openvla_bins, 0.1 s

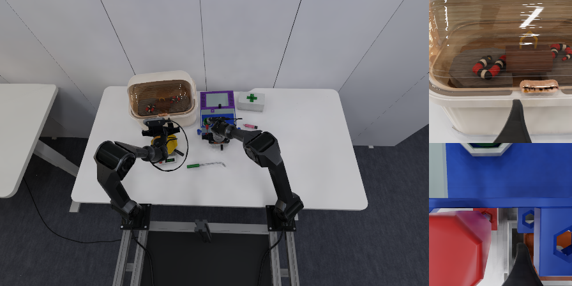R 22 -14 1189, 0 22 98, 100 -5 1, 51. L -245 -101 1078, -11 -67 74, 99 -11 5, 57. Camera 1079, -2 -45 -89

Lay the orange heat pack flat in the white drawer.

129 129 128 128 128 128 171 128 128 128 128 128 128 149
